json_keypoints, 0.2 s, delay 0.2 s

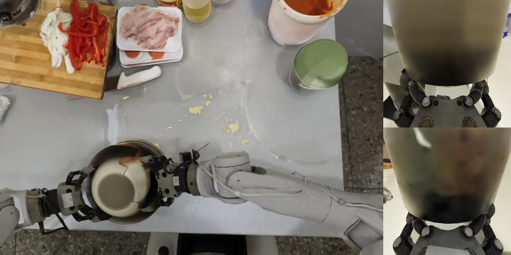R 257 189 131, -8 94 -34, -96 -16 -22, 116. L 243 261 134, 22 -91 -34, 96 15 22, 114. Camera 299 5 855, 13 7 -99, 1 -100 -7
{"right": {"points": [266.3, 76.9, 171.5, 322.8, 200.0, 145.5, 191.7, 178.8, 115.9]}, "left": {"points": [216.1, 370.2, 175.8, 307.4, 271.0, 149.0, 178.3, 250.5, 119.9]}}

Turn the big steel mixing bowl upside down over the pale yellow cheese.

{"right": {"points": [282.6, 85.4, 167.4, 332.0, 208.3, 134.7, 204.8, 187.5, 121.3]}, "left": {"points": [236.2, 367.0, 168.5, 321.6, 265.5, 137.2, 194.7, 245.6, 122.6]}}
